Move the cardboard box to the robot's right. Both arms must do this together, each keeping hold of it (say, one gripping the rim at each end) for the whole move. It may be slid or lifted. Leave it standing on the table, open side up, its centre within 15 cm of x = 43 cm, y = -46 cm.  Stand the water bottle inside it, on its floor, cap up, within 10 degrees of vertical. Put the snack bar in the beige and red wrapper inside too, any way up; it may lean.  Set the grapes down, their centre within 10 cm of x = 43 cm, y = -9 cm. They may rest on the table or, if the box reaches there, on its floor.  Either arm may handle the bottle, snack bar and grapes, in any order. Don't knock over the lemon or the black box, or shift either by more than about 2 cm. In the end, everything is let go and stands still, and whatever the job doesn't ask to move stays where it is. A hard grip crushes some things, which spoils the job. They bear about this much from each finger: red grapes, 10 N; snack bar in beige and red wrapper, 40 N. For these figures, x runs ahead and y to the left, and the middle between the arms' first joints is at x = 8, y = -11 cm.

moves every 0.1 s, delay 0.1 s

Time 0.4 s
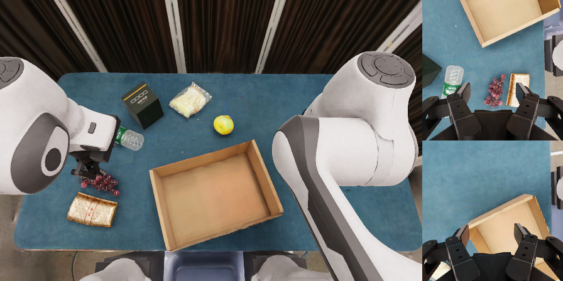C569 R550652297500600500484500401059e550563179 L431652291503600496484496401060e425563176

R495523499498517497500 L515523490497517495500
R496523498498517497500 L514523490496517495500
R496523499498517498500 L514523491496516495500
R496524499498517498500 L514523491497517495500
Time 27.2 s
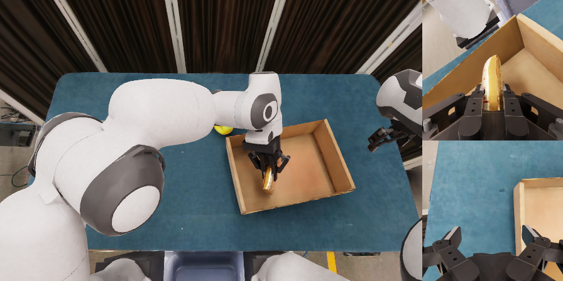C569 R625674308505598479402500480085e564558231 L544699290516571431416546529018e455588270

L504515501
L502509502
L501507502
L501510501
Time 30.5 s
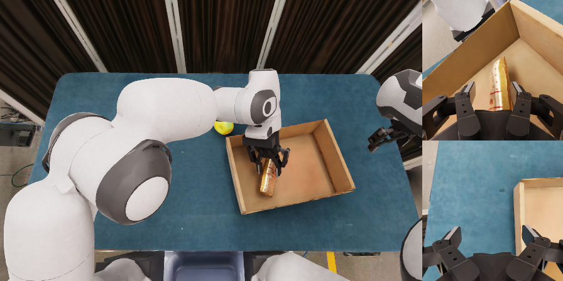C569 R625674308505598479402500480085e564558231 L544700296515571432416546529055e456592273

L498459505500500500526
L499459501499500500518
L499458500499500500509
L500476499
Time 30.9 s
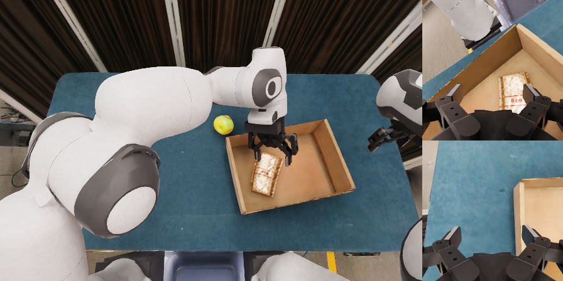C569 R625674308505598479402500480085e564558231 L544682298515571432416546530085e453586270

L499493499
L500504498
L501503499
hold
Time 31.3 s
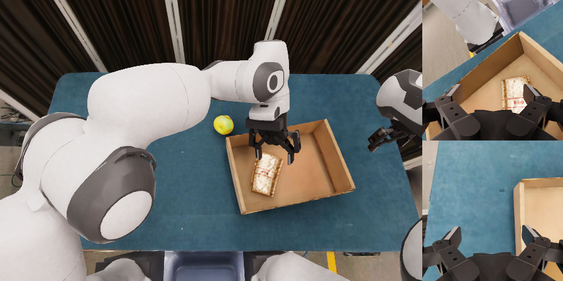C569 R625674308505598479402500480085e564558231 L544679298515571431416546529085e453585268

hold
hold
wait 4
L496501504501499500500e497497499
L485505513503495502500e491493497
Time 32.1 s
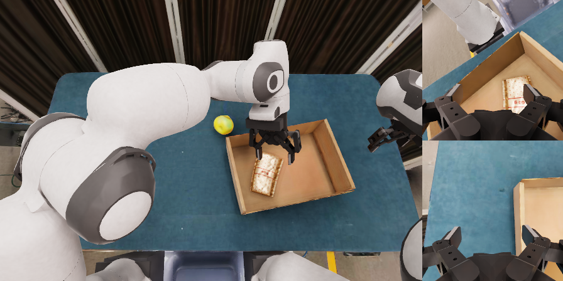C569 R625674308505598479402500480085e564558231 L544678298515571431416546529085e452584268

L468509524505490504500e482487495
L449514533507485507500e474482492
L433518538509481509500e469478488
L419521538510478510500e467476482
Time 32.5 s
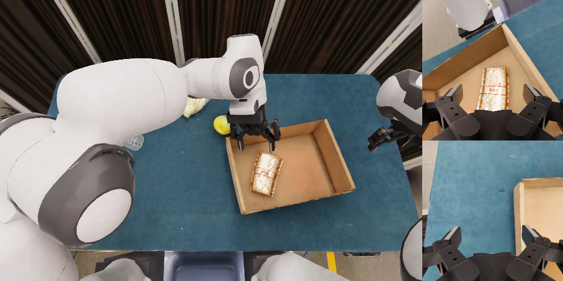C569 R625674308505598479402500480085e564558231 L532682307520576439410539519085e446580267

L406523534511475511500e467474476
L394523528511473513500e468474471
L385522517511472514500e471475466
L381520505511472514500e476477462
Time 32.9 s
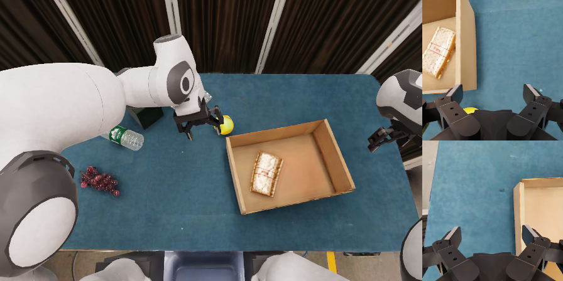C569 R625674308505598479402500480085e564558231 L485692324525589463404520483085e431569255

L380519491511472515500e482479459
L386517477509472515500e489482459
L396514466508474513500e496485460
L408511459507476512500e501488463
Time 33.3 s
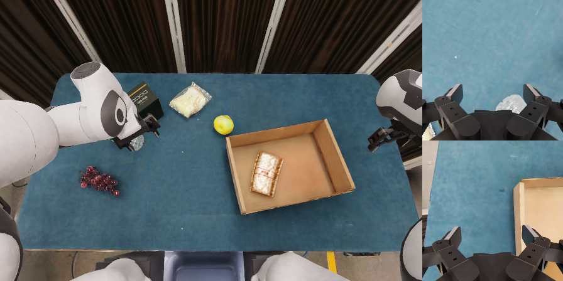C569 R625674308505598479402500480085e564558231 L435700318516598486417506444085e424560239

L422509455506478511500e505491467
L438507455505482510500e508493472
L454505461504485508500e509496479
L469503471503489506500e509497485
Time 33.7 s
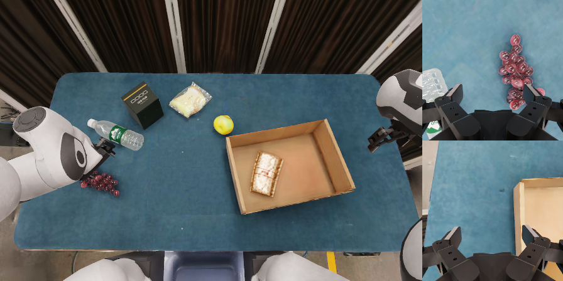C569 R625674308505598479402500480085e564558231 L403703299504600497439501421085e425557226

L485501485502494504500e505499492
L496500496e502500498
hold
L501500502
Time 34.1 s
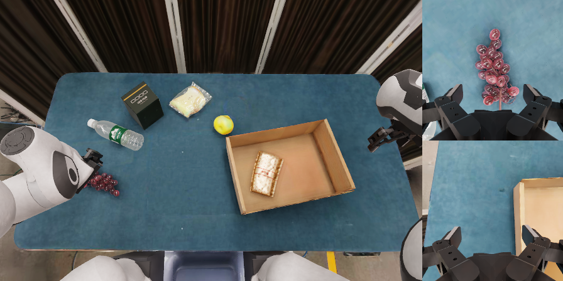C569 R625674308505598479402500480085e564558231 L397704293500600500446500416085e428556222

hold
hold
hold
hold
hold
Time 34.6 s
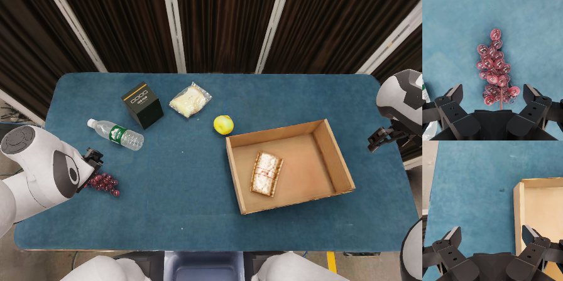C569 R625674308505598479402500480085e564558231 L397704293500600500445500416085e427556223

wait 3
L500502500
L500504499
L499507499
L499508499
L499506500500500500500
L500506500
